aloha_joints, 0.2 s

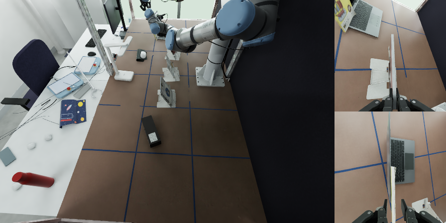R joints 89 -50 60 -128 137 84, 653 -717 279, -35 8 -93, -91 21 36, 34. L joints -34 -184 -27 -118 -146 15, 432 -301 235, -45 -37 -81, -89 12 44, 8. Camera 375 1096 1008, 2 -55 -84, -100 -3 0
[-0.598, -3.207, -0.471, -2.060, -2.555, 0.253, 0.10, 1.546, -0.879, 1.052, -2.227, 2.387, 1.463, 0.39]

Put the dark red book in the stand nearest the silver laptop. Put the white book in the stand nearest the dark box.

[-0.583, -3.212, -0.404, -2.129, -2.565, 0.234, 0.00, 1.546, -0.879, 1.052, -2.227, 2.387, 1.463, 0.39]
